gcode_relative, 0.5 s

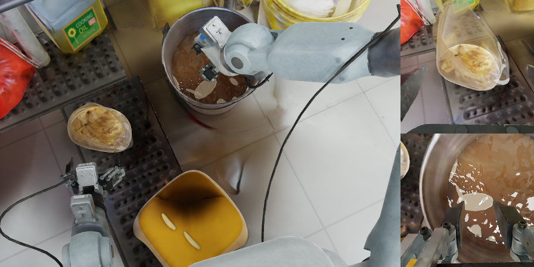R 558 -112 276, 30 18 -94, 50 -87 -1, 33. L 433 214 245, 83 -11 -55, -14 -99 -1, 101. Camera 107 37 1437, 25 -7 -97, -28 -96 0

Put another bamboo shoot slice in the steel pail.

T1 G91 G1 X-62.5 Y37.6 Z3.4 A-1.6 B2.2 C-0.6 S33.7
